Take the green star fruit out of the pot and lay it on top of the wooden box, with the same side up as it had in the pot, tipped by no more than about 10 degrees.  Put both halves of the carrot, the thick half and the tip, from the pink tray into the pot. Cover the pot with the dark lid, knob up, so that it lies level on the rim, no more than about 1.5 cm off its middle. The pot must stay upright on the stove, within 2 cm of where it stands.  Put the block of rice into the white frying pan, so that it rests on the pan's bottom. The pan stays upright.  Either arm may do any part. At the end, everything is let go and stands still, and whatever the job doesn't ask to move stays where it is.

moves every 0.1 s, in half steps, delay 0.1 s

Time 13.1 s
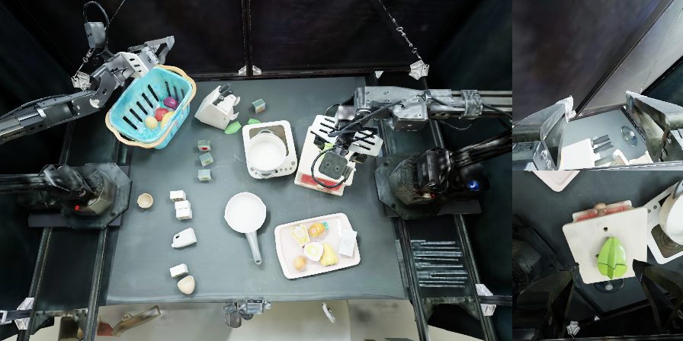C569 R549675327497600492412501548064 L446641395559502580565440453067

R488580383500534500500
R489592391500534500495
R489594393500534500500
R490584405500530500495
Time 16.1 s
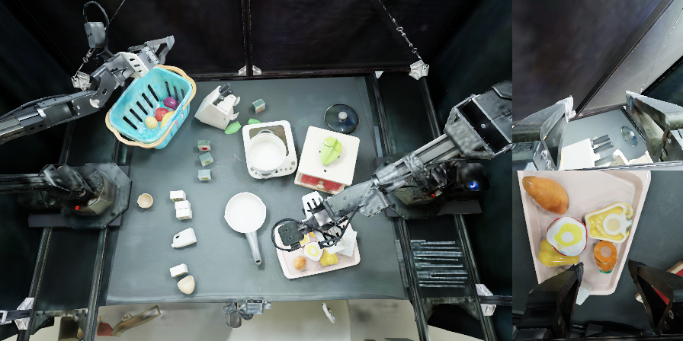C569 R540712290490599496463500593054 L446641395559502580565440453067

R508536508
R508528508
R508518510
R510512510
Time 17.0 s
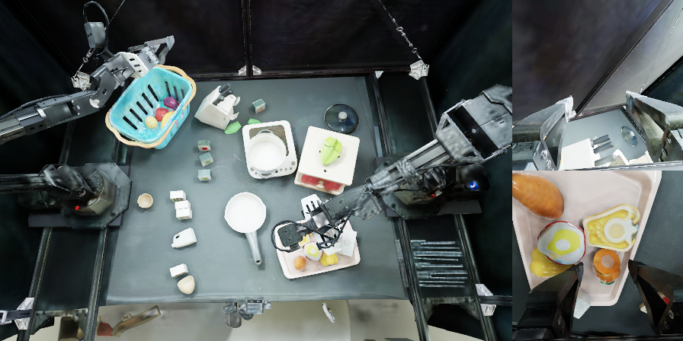C569 R540716290491599496464500593054 L446641395559502580565440453067

R504504506
R502502504
hold
hold
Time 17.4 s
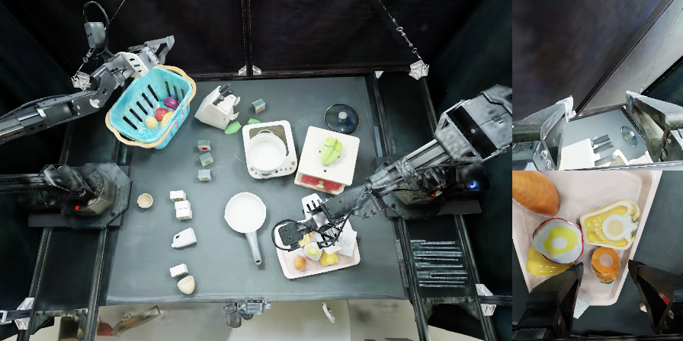C569 R541717291492600497464500593054 L446641395559502580565440453067

hold
hold
R498498498500500500460
R498498498500498500460
R500498500500498500460
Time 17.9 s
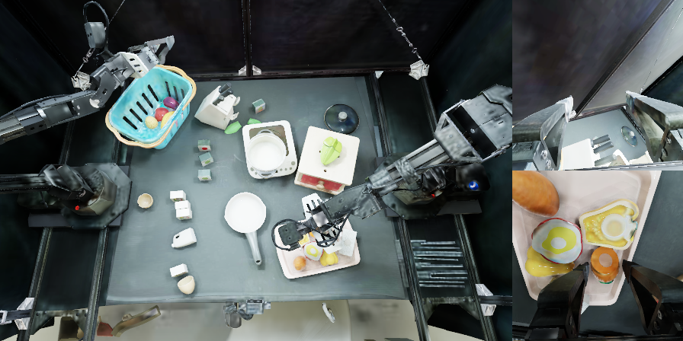C569 R541717291492600497464500593038 L446641395559502580565440453067

R498498498500500500465
R498498498500500500466
R498498498500500500466
R498468498
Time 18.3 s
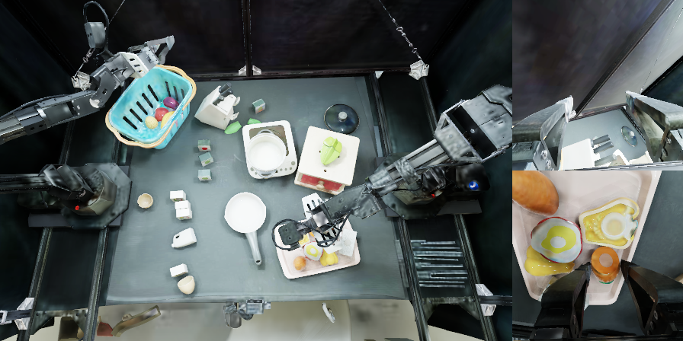C569 R541717291492600497464500593035 L446641395559502580565440453067

R496438498
R487396511498502502490
R477370525498506504490
R455374558498516504490
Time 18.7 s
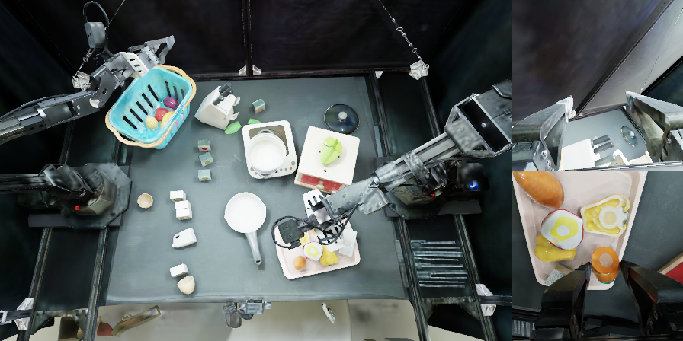C569 R541707292494600497465500594035 L446641395559502580565440453067

R442390581498524504490
R431408603500530504490
R427420609500530504490
R422442614500528502490
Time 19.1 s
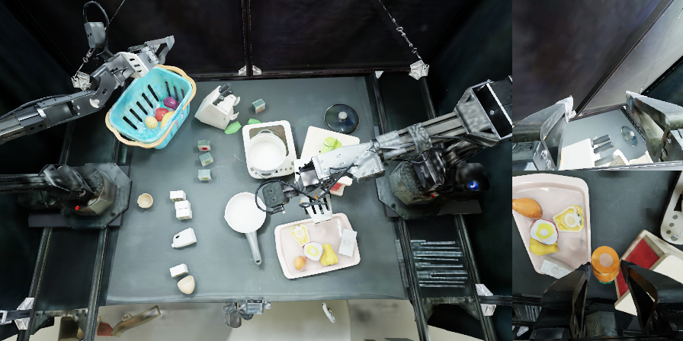C569 R531689307492600498478500598035 L446641395559502580565440453067

R418466620500528502490
R420488618500528502490
R422500618500528502490
R431504601500524502490
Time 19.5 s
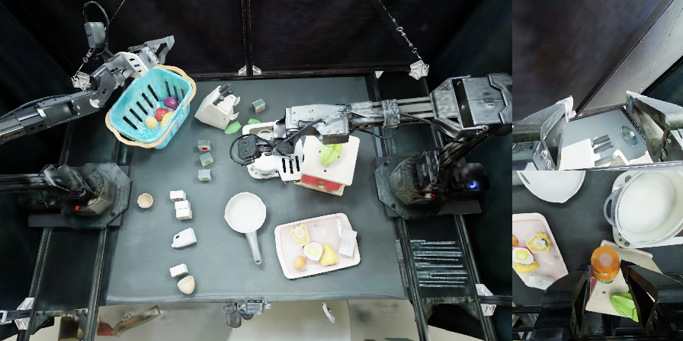C569 R517684328492600500496500600035 L446641395559502580565440453067

R440502587500520502490
R451512572500514502490
R457524562500512502490
R472542539500508502490
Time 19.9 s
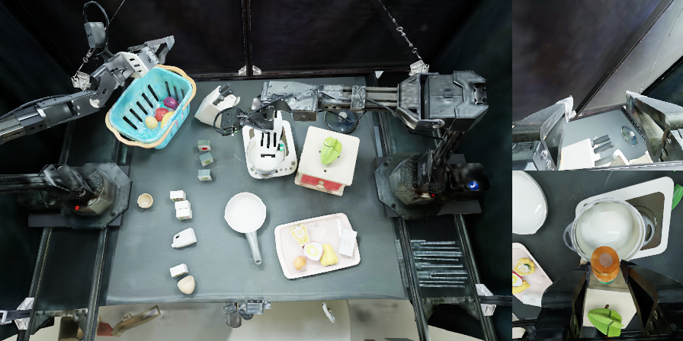C569 R507688345493600500509500600035 L446641395559502580565440453067

R483554517
R490552506
R498550500
R500544498
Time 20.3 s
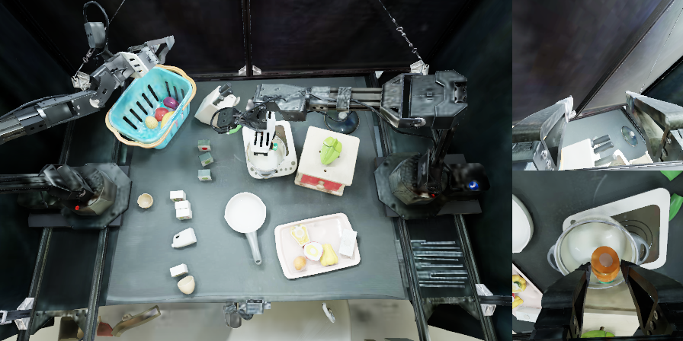C569 R504697348492600501511500599035 L446641395559502580565440453067

R502540498
R502530498
R502520498
R500508498
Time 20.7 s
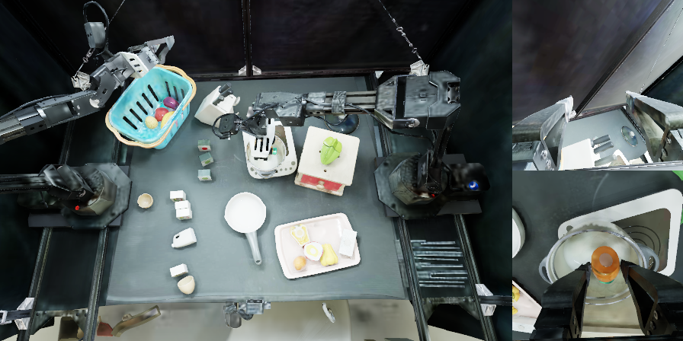C569 R504703348492600501511500599035 L446641395559502580565440453067

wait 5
R500496498
hold
hold
R500496502
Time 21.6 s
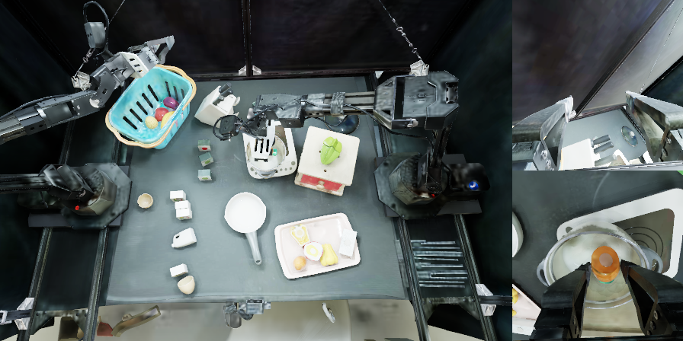C569 R504705347492600500510500599035 L446641395559502580565440453067

R500496500
hold
R500494500
R498496500
R500496500
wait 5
R500500500500500500514
R500500500500500500512
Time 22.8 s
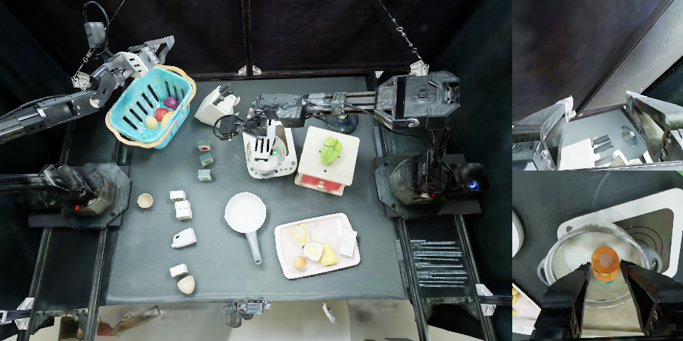C569 R505704347492600501510500599036 L446641395559502580565440453067

R500498502500500500509
R500498502
R500464498
R500430494
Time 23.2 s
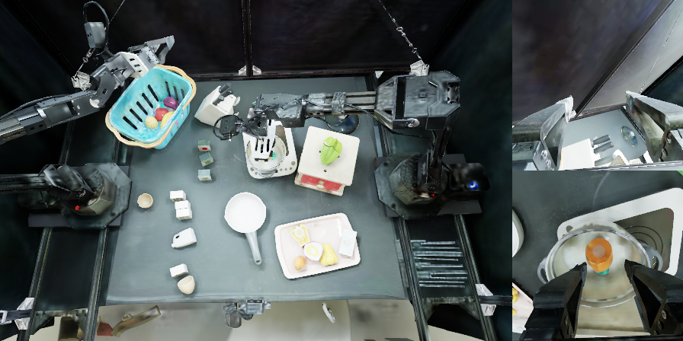C569 R505704347492600500510500599045 L446641395559502580565440453067

R508416450500486504500
R521424405500470504500
R531454361500458502500
R539482344500452500500
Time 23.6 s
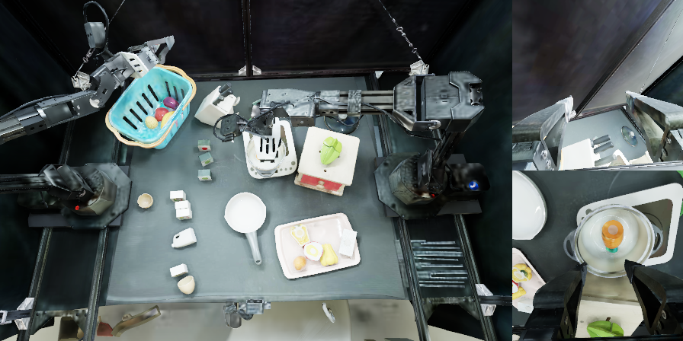C569 R507691338491600500501500600045 L446641395559502580565440453067

R544504342500452498500
R545514348500452498500
R545524352500452498505
R543530350500452500505
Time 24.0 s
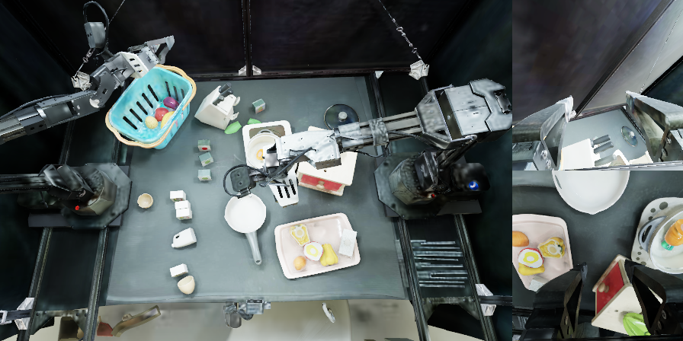C569 R515690310492600497472501596046 L446641395559502580565440453067

R543540354500454500500
R543546352500454500500
R540550368502458498500
R538552382502462496500
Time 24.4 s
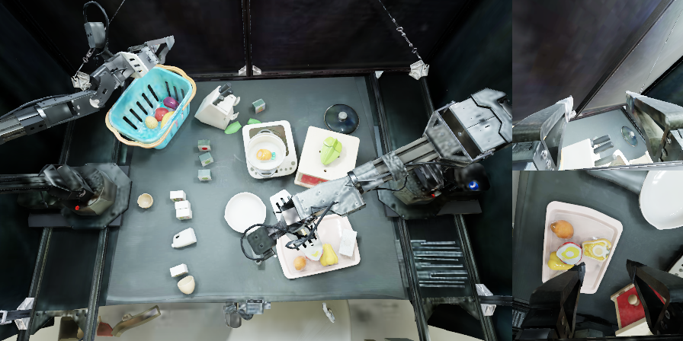C569 R524696280491599493444501583050 L446641395559502580565440453067

R530544415504472496500
R517534437502478498500
R506522464502488498500
R499516482
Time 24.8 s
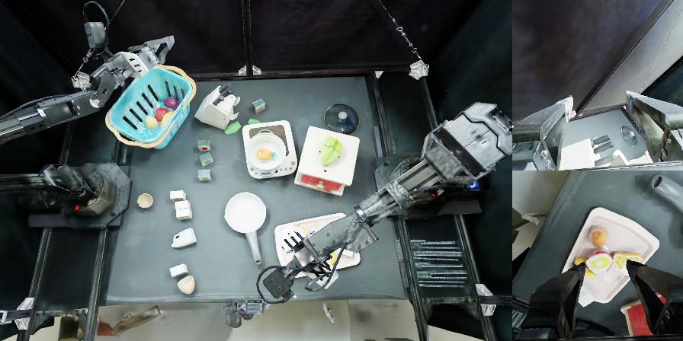C569 R528700269493600493434501575050 L446641395559502580565440453067

R496512492
R498510496
R498512496
R498510496
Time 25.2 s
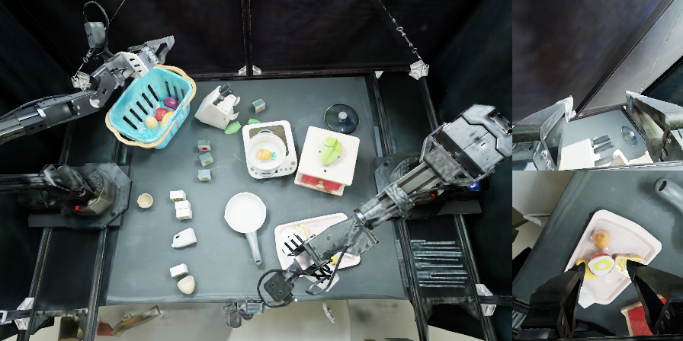C569 R528701268494600494433501574050 L446641395559502580565440453067

R498508494
R500506496
hold
hold
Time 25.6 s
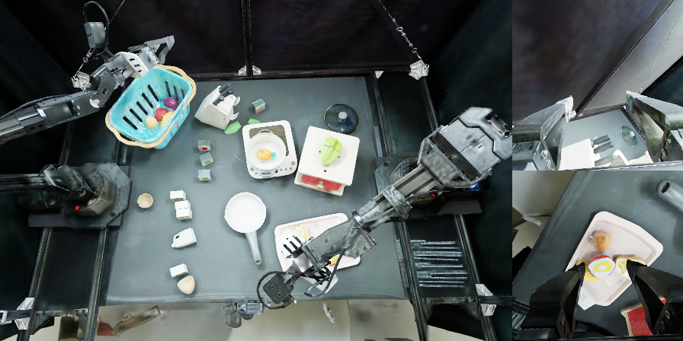C569 R528702267494600494432500574050 L446641395559502580565440453067

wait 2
R496526496500502500500
R496552494500506500500
R500566496
R506566500
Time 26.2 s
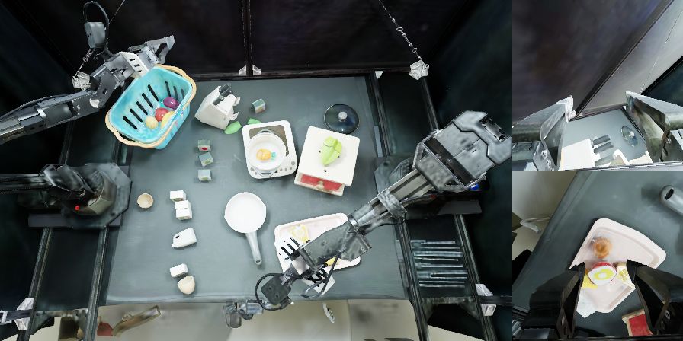C569 R527707266493600494433500574050 L446641395559502580565440453067

R510556504
R508546506
R508534506
R508524506
